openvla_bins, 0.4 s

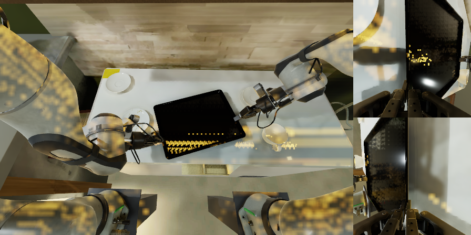R 309 6 739, -73 48 49, 62 18 76, 5. L -71 109 693, 74 9 67, 61 -51 -60, 5. Camera 709, -1 -44 -90

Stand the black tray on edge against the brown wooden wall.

128 128 128 128 128 128 0 128 128 128 128 128 128 0
